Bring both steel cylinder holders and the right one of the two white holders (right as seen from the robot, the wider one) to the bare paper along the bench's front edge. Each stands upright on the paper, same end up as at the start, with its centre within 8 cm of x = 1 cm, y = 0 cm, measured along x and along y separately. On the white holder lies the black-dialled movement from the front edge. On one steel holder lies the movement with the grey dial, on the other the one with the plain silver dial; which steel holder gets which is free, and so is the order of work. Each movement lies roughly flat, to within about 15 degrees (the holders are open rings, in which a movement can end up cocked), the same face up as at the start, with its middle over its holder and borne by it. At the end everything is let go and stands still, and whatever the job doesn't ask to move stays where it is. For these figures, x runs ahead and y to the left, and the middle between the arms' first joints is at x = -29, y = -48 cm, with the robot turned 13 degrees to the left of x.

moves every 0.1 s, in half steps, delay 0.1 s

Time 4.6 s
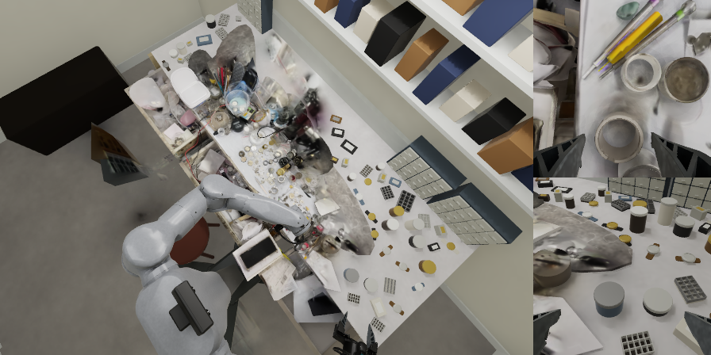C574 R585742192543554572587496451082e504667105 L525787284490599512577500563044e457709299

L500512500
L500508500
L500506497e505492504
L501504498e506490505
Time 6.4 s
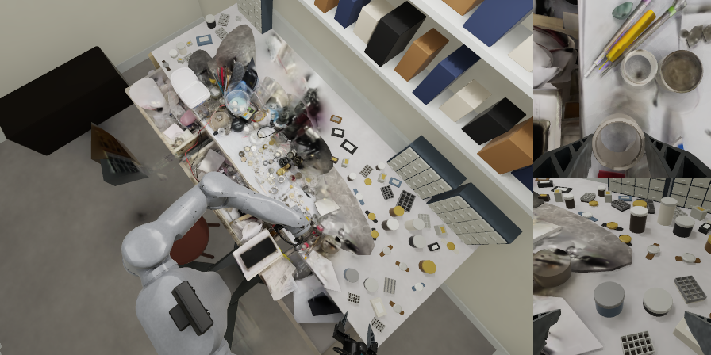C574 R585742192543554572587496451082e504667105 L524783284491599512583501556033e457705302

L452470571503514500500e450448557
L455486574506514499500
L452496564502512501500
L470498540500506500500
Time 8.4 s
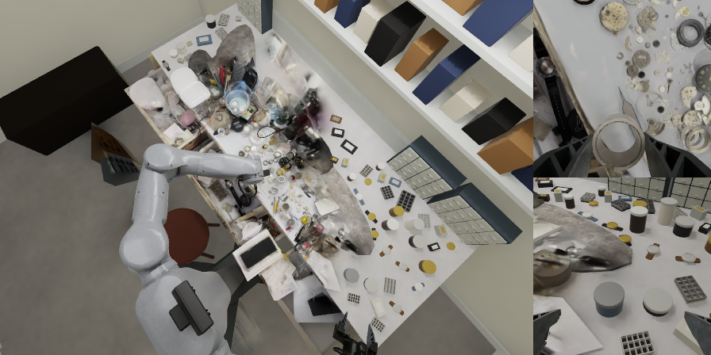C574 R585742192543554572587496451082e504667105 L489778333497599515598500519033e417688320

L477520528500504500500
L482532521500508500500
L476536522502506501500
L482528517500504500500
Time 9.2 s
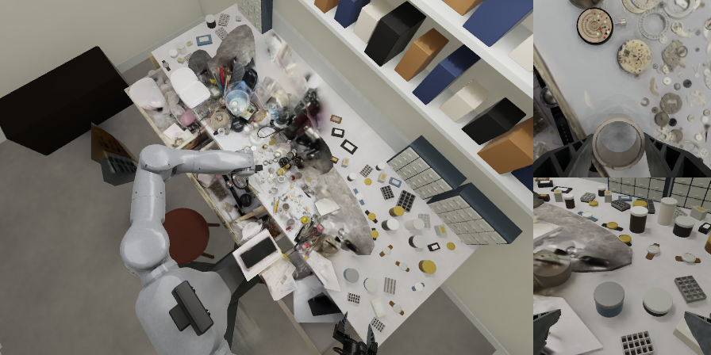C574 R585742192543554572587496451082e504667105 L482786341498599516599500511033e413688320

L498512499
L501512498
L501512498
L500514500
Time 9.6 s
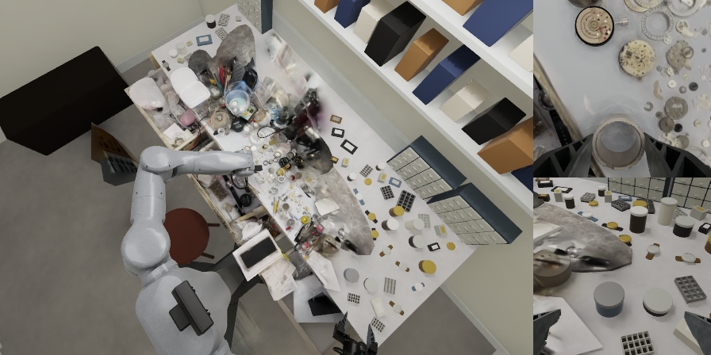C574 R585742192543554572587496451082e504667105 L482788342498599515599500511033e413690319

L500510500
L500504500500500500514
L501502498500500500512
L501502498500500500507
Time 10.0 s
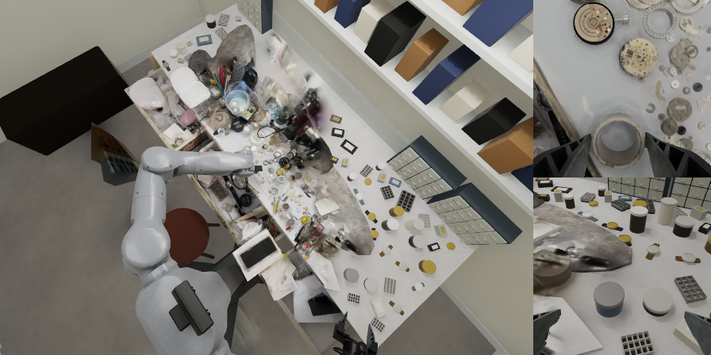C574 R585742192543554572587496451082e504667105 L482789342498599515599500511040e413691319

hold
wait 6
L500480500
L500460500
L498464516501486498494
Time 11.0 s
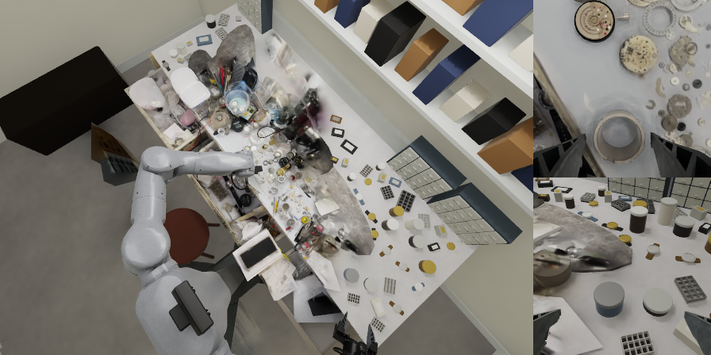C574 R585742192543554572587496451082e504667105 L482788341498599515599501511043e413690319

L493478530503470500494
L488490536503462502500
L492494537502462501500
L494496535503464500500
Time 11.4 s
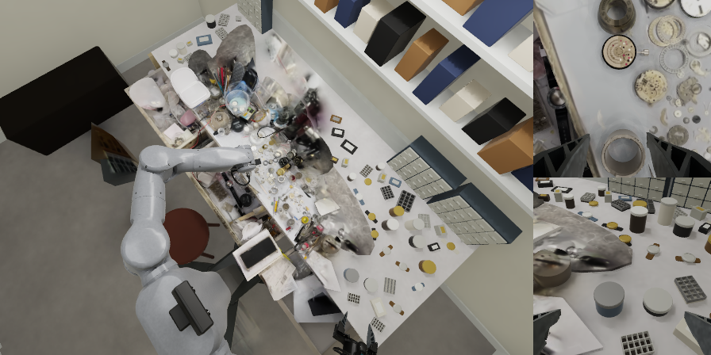C574 R585742192543554572587496451082e504667105 L480784347494598516595501531038e413689319

L491496536503464500500
L490498533502464501500
L490498533502464501500e512522494
L497498518500480500500e506520495
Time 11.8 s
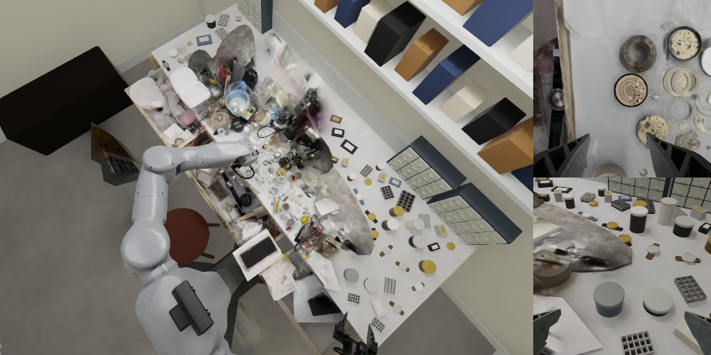C574 R585742192543554572587496451082e504667105 L478784354489598516583500555038e415691319

L498504513498482499500
L495504516500478500500
L496500519500478500500
L497500510500486500500
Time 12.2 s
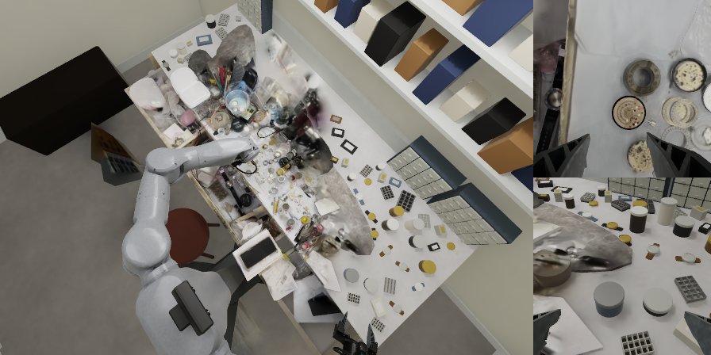C574 R585742192543554572587496451082e504667105 L476784358486598515574500567038e417693318

L498502509500488500500
L500504507500488500500
L500504507500486500500
L500504507500488500500e506516495
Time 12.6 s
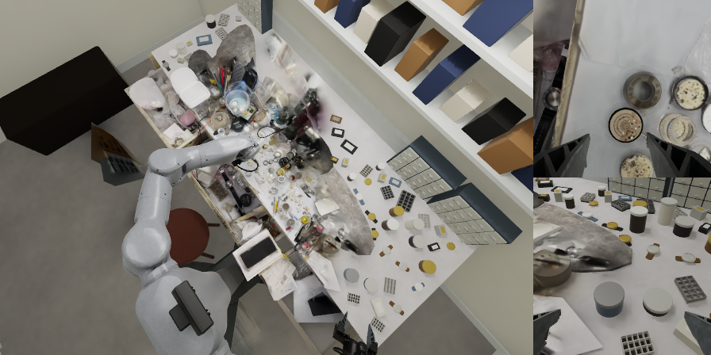C574 R585742192543554572587496451082e504667105 L476785360485598514568500574038e419694318

L500506507500488500500e508518493
L500506503498488499500
L499502502498494499500
hold
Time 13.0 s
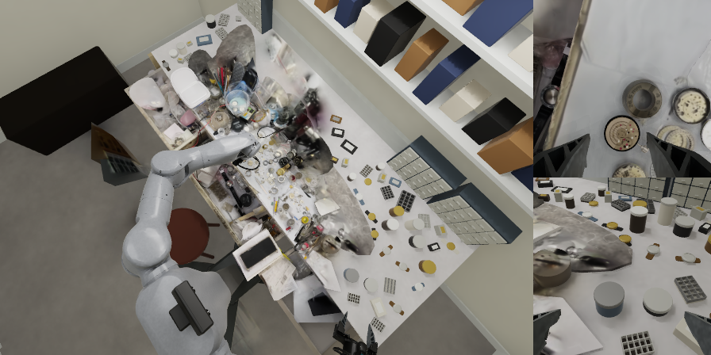C574 R585742192543554572587496451082e504667105 L475786361483598513562500579038e420697317

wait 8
L500506500
L502510501
L502512501
L504510498
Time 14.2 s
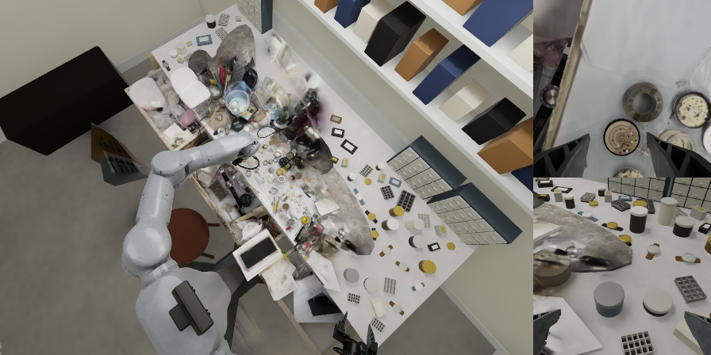C574 R585742192543554572587496451082e504667105 L475787362484598513561500579038e420697317

L504510498
L504512501
L503512500
L503510500
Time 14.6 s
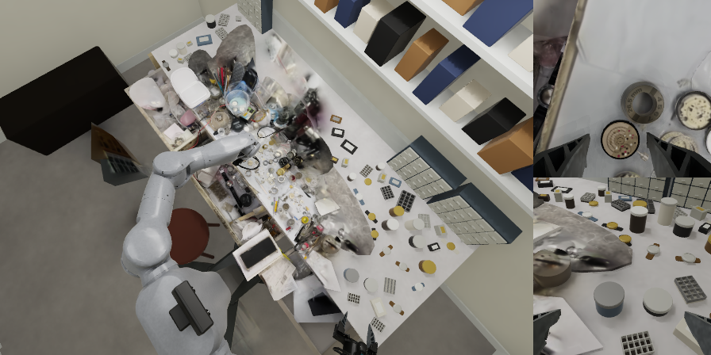C574 R585742192543554572587496451082e504667105 L475789362484598513561500579038e421698317

L504508498
L504508498
L504508498
L503508500e502514494
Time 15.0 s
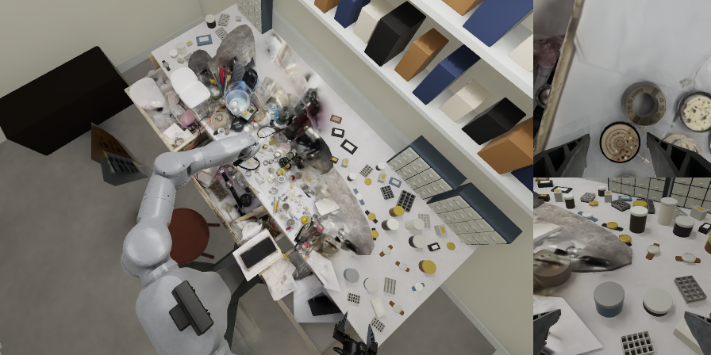C574 R585742192543554572587496451082e504667105 L475790362484598513561500579038e422699317

L503506500e502514494
L504506495
L502506497
L501504498
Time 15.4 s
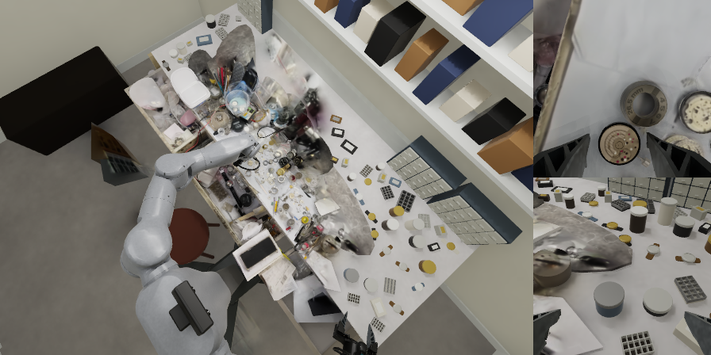C574 R585742192543554572587496451082e504667105 L475791362484598512561500579038e422700316

L503504500
L503504500
L503504500
L500500500
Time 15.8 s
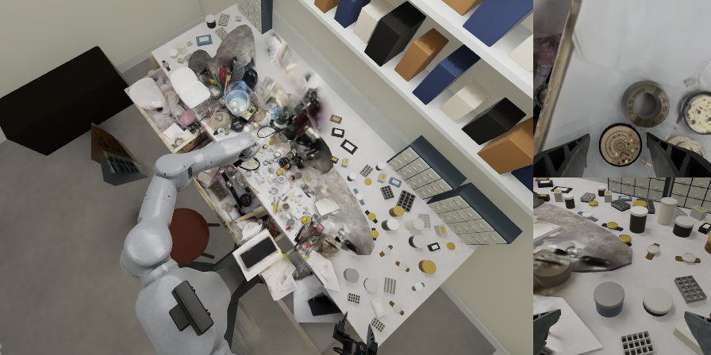C574 R585742192543554572587496451082e504667105 L475792362484598512561500579038e422700316

hold
hold
hold
hold
L500500500500500500484
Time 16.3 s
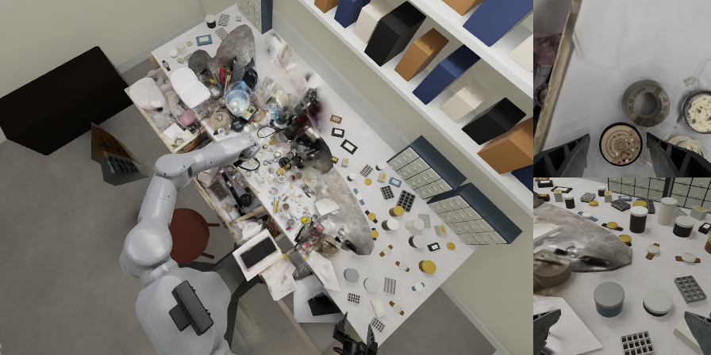C574 R585742192543554572587496451082e504667105 L475792362484598512561500579038e422700316

L500500500500500500484
L500500500500500500491
L500500500500500500494
L500500500500500500494
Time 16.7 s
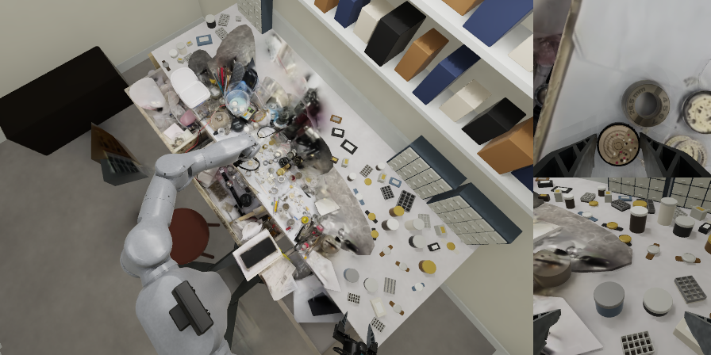C574 R585742192543554572587496451082e504667105 L475792362484598512561500579029e422700316

L500500500500500500494
L500484500500500500504
L500468500
L504456495500514500500
L507450488500528500500
L510462470500534500500
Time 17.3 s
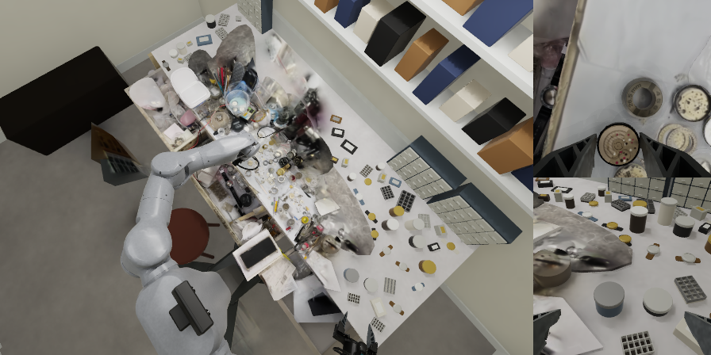C574 R585742192543554572587496451082e504667105 L476786361485598513567501575029e419698317

L514474458503534500500
L514488448500534500500
L514494445499536502500
L506498469499520502500
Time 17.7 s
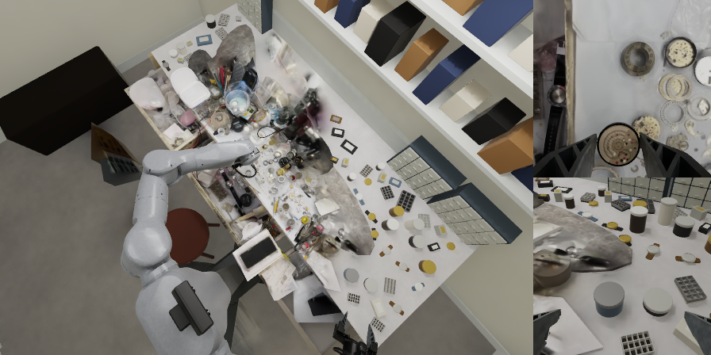C574 R585742192543554572587496451082e504667105 L479781352489598517583500556029e414695318

L506502472500518500500
L506502469500520500500
L509502464499522502500e498486503
L504502481500512500500e501486506
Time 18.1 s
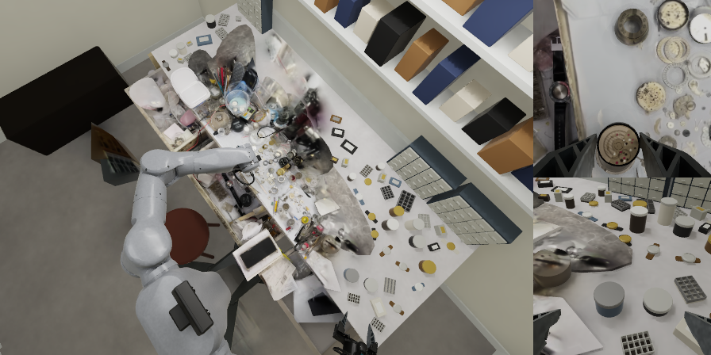C574 R585742192543554572587496451082e504667105 L480781346491598518590500543029e412694318

L504502488502510501500
L502504487502510501500
L505504484500512500500
L506504485500510500500
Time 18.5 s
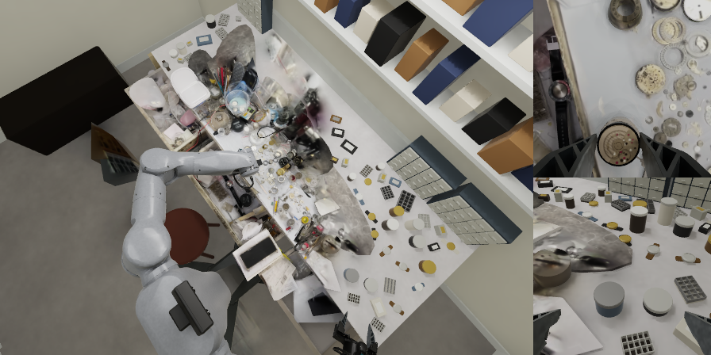C574 R585742192543554572587496451082e504667105 L481781343493598520593500536029e412693318

L501504488500508500500
L502504487499508502500
L501504488499508502500
L503504490500506500500e505490504
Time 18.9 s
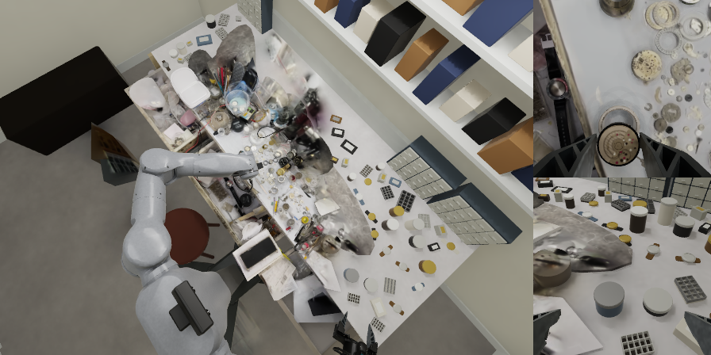C574 R585742192543554572587496451082e504667105 L482782341494598520595500530029e412693318

L503502492e505488504
hold
hold
hold
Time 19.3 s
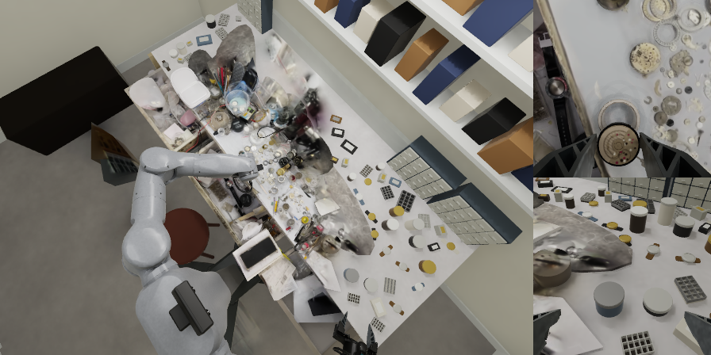C574 R585742192543554572587496451082e504667105 L482782339494598520596500528029e412692319

hold
L498506509
L498510513
L495512514
L497512508
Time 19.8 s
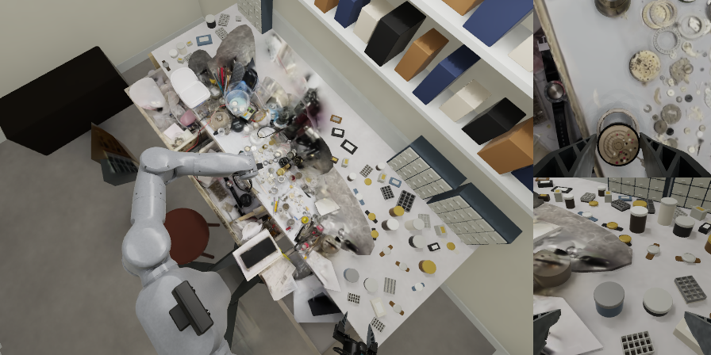C574 R585742192543554572587496451082e504667105 L482783342495598520596499529029e413692319

L498510506
L500510503
L501512498
L501512496
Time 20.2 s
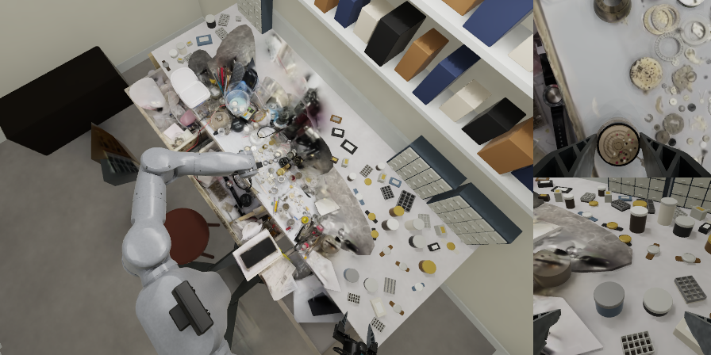C574 R585742192543554572587496451082e504667105 L482785343494598520596499529029e413692318

L500510497
L501508498
L501506498499502502514
L501504498499502502509
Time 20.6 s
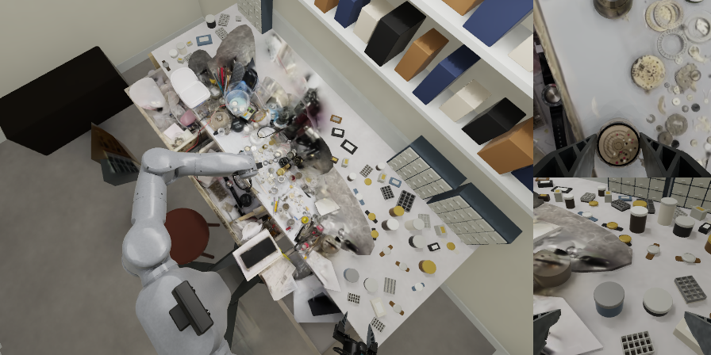C574 R585742192543554572587496451082e504667105 L482786343494598520596500529030e413693318

L501502498500500500505
hold
hold
hold
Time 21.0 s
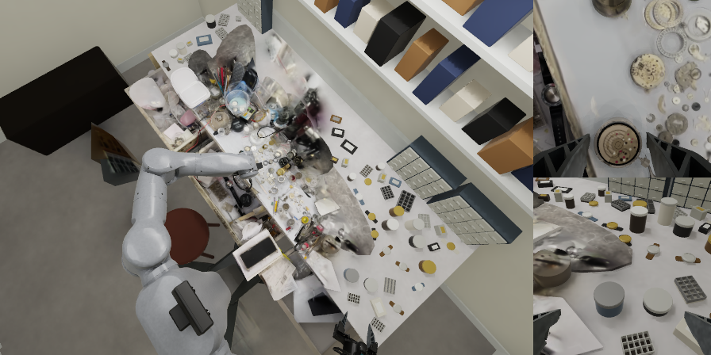C574 R585742192543554572587496451082e504667105 L482787343494598520596500528038e413693318

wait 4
L500484500
L500470500
L522462487500510500507
L544464471500520500507
L543476472501518498500
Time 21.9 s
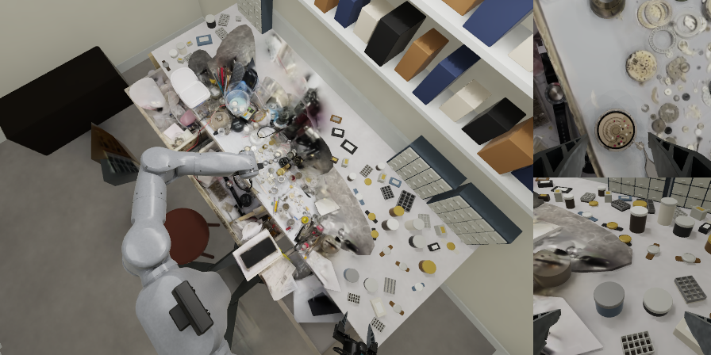C574 R585742192543554572587496451082e504667105 L484782341494598520597501524042e414692319

L544490471501518498500
L550496463500522500500
L554496458499522502500
L554498461500520500500
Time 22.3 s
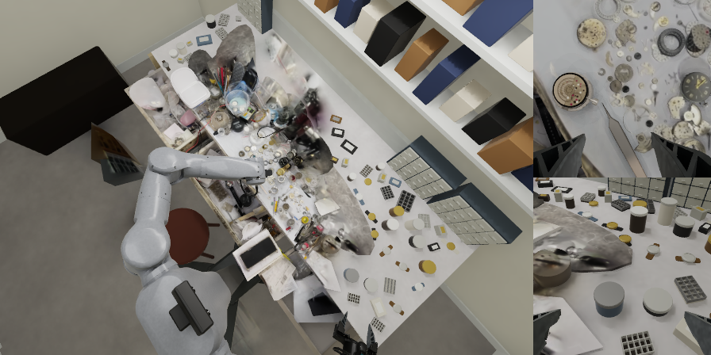C574 R585742192543554572587496451082e504667105 L494780334498598521600500509044e420692319

L554500461500522500500e547494500
L550500463500520500500e546490499
L532496481500512500500
L526498485500510500500
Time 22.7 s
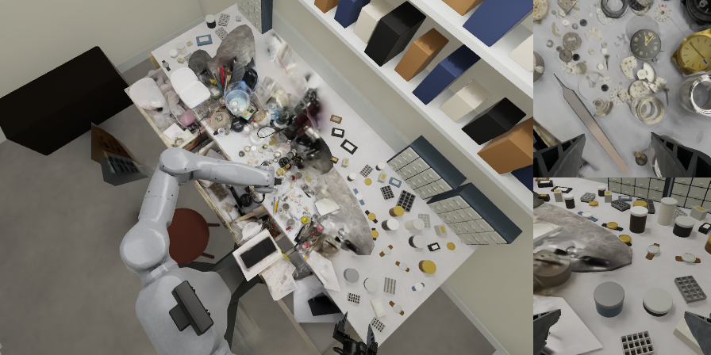C574 R585742192543554572587496451082e504667105 L504780326501598521600500496044e428692319

L525500484500510500500
L526500482500510500500
L520500487500508500500
L516500489500506500500
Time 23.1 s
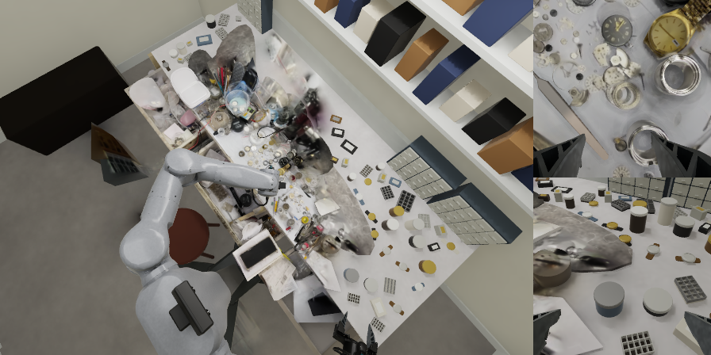C574 R585742192543554572587496451082e504667105 L508780323502598520599500489044e432692318

L513500492e517486500
L511500496500504500500e516482502
L510498497
L509500494502504501500
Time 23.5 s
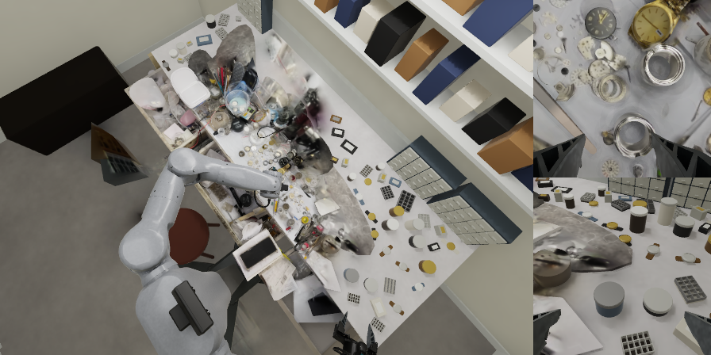C574 R585742192543554572587496451082e504667105 L511780321503598520599500486044e435691318

L509500494500504500500
L507500498
L504498501
hold
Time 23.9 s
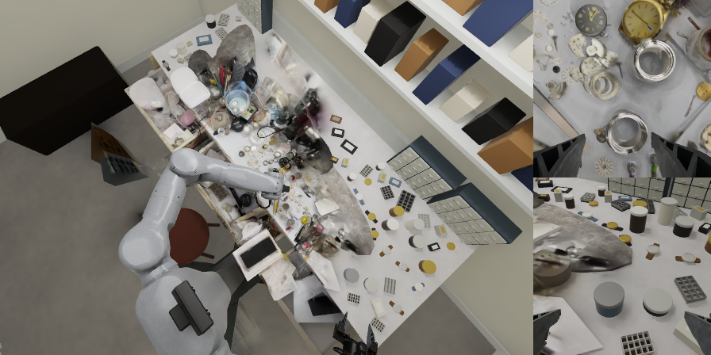C574 R585742192543554572587496451082e504667105 L512780320503598520599500484044e436691318

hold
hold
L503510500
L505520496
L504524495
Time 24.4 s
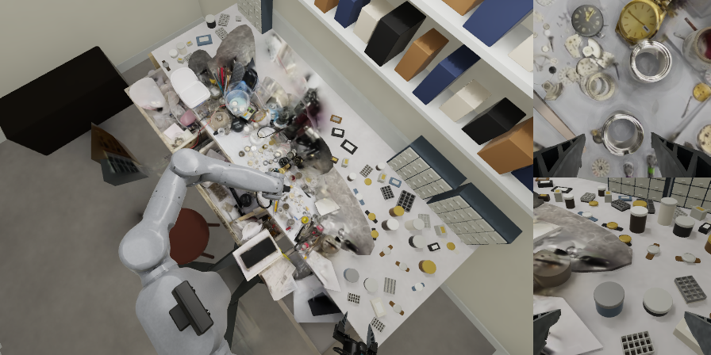C574 R585742192543554572587496451082e504667105 L513781320504598520599500484044e437691317

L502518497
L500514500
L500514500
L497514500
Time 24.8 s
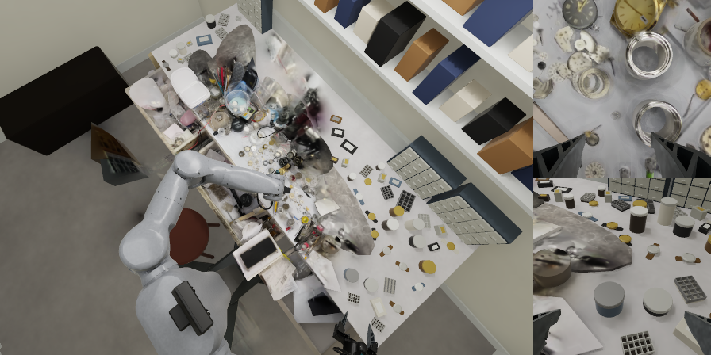C574 R585742192543554572587496451082e504667105 L514784319504598520599500484044e438693317

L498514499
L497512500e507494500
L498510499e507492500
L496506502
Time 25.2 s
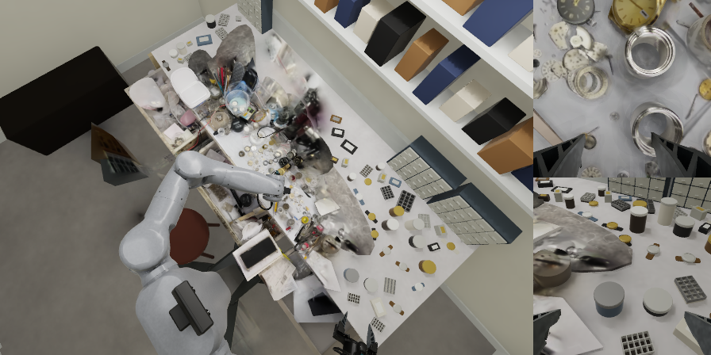C574 R585742192543554572587496451082e504667105 L514786319504598520599500484044e439693316

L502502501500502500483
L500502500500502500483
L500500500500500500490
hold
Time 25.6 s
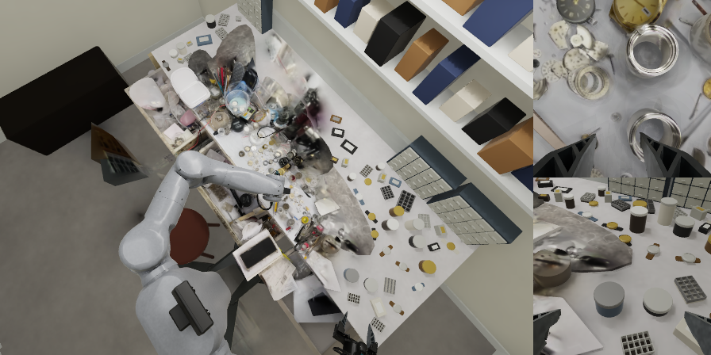C574 R585742192543554572587496451082e504667105 L514787319504598520599500483029e440692316

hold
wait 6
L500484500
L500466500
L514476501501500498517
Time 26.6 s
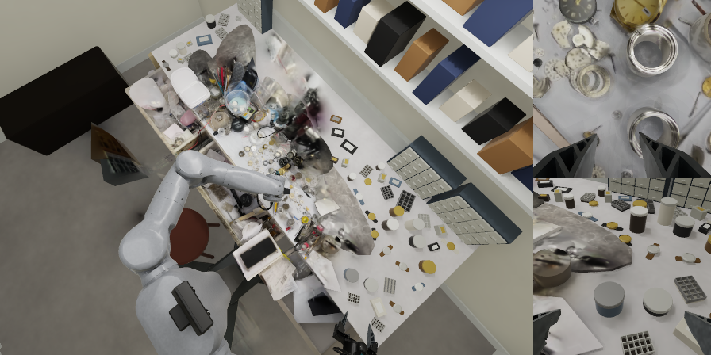C574 R585742192543554572587496451082e504667105 L514785319503598520599500483028e440692316

L527494500501500498517
L530504497500500500510
L525504496
L518502499
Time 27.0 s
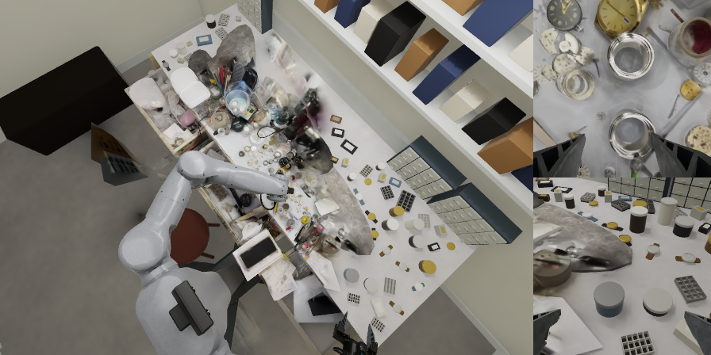C574 R585742192543554572587496451082e504667105 L518784319503598521599500483044e443692316

L511506498
L506510499
L501512498
L500512500
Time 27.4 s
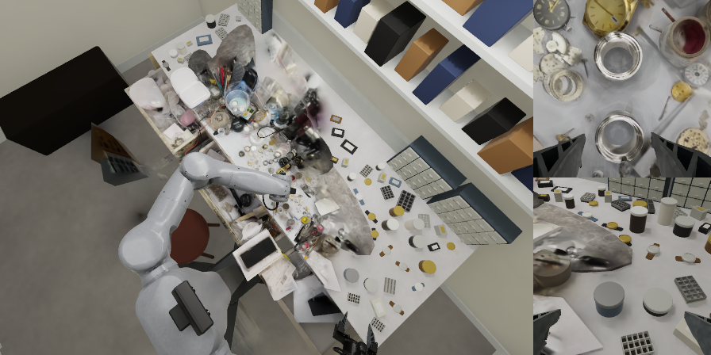C574 R585742192543554572587496451082e504667105 L520785319503598520599500484044e445692315

L500510500
L500508500
L500508500
L500506500500500500483
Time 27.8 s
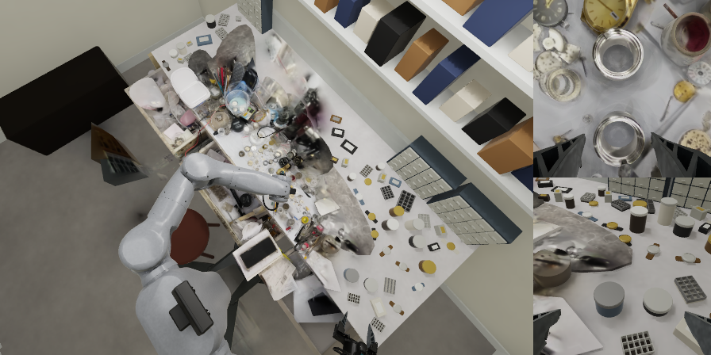C574 R585742192543554572587496451082e504667105 L520787319503598520599500484044e445693314

L500504500500500500483
L500502500500500500490
L500502500500500500494
L500502500500502500494
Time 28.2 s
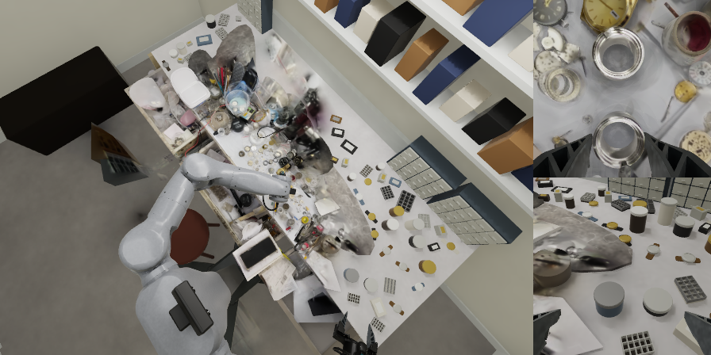C574 R585742192543554572587496451082e504667105 L520787319503598520599500484034e445693314

L500500500500502500494
L500500500500500500504
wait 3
L500472500
L500444500
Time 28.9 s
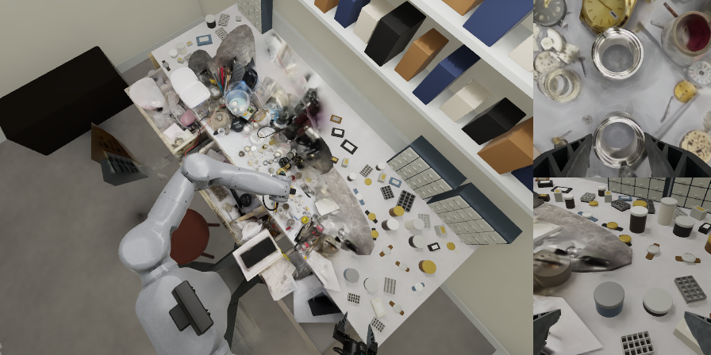C574 R585742192543554572587496451082e504667105 L519786319503598520599501483034e444693315

L482434521
L460440537
L441464548
L444480548501498498500
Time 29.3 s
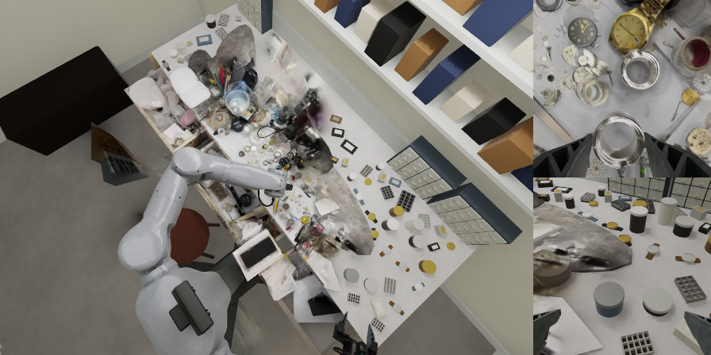C574 R585742192543554572587496451082e504667105 L514776323503598520599501483034e438688318

L444492545
L444494545
L441496546500498500500
L444496545
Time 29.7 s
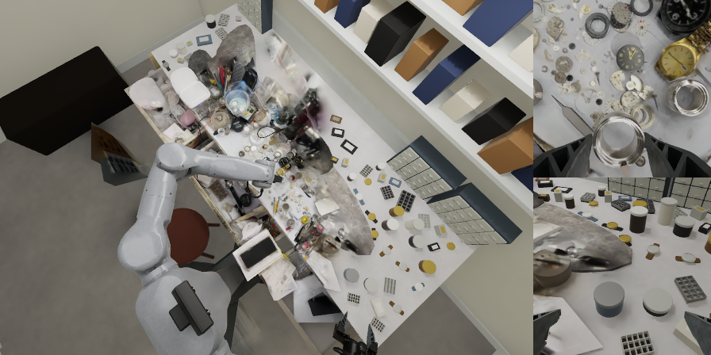C574 R585742192543554572587496451082e504667105 L503775331503598520599500483034e426685321

L441496546
L438498546500496500500
L441498546
L442502544
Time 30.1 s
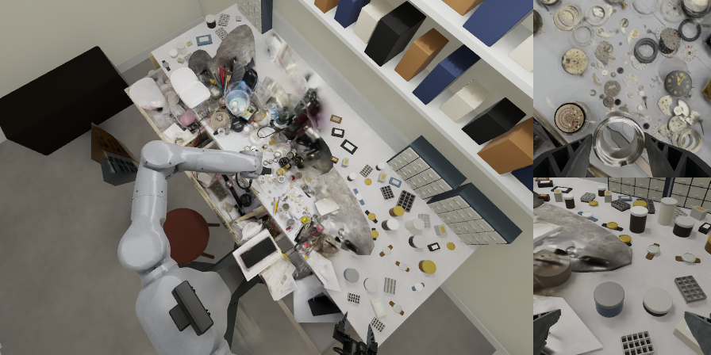C574 R585742192543554572587496451082e504667105 L491775340503598520599500485034e416683321

L440506543
L442508541
L456520532
L469530524
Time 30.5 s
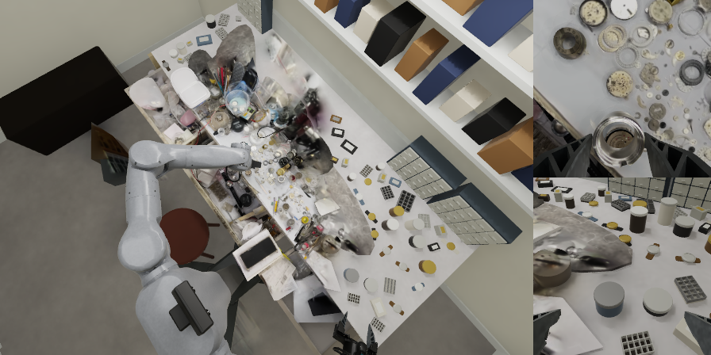C574 R585742192543554572587496451082e504667105 L481777347503598520599500485034e408681320

L476532515502498501500
L480524513
L484518511
L487516510
